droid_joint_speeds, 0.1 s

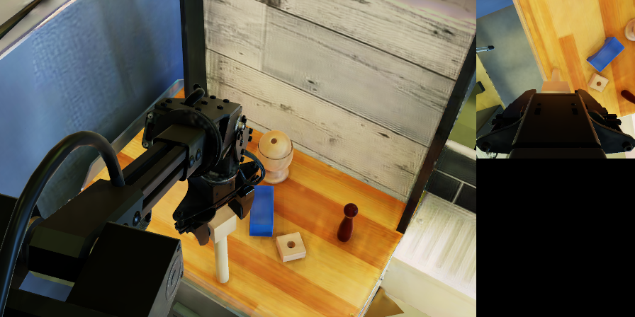R joints 19 2 31 4 54 -57, 258 96 140, 2 5 -100, 96 -27 1, 45. Camera 3 -112 667, 50 35 -79, 58 -82 0

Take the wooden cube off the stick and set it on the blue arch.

[0.02, 0.00, 0.00, 0.00, 0.00, 0.02, 0.18]
